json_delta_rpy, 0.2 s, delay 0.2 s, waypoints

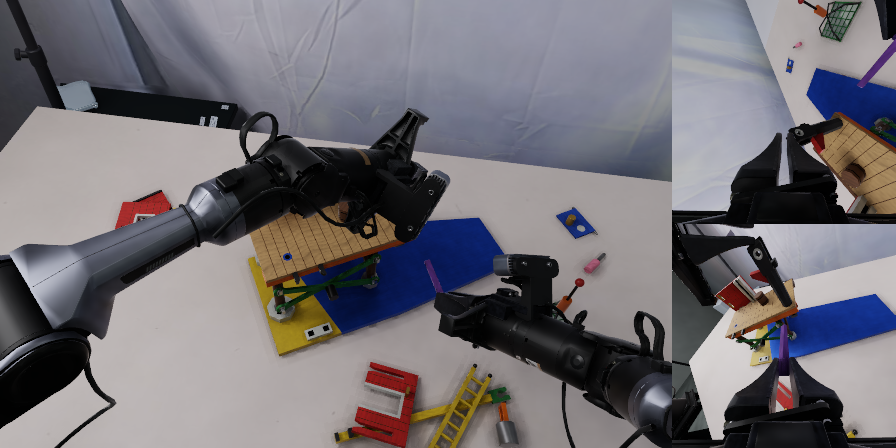R 330 -147 147, 55 66 -52, 43 -75 -50, 13. L 448 -81 250, 64 -53 -56, -42 37 -83, 7. Camera -16 -55 734, 60 10 -79, 16 -99 0

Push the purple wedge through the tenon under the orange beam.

{"right": {"position": {"x": 33.7, "y": 10.6, "z": -30.0}, "rotation": {"roll": 9.5, "pitch": 7.0, "yaw": 4.7}, "grip": 0.00}, "left": {"position": {"x": -0.3, "y": 1.0, "z": -5.6}, "rotation": {"roll": 1.4, "pitch": 2.1, "yaw": 0.1}, "grip": 0.08}}
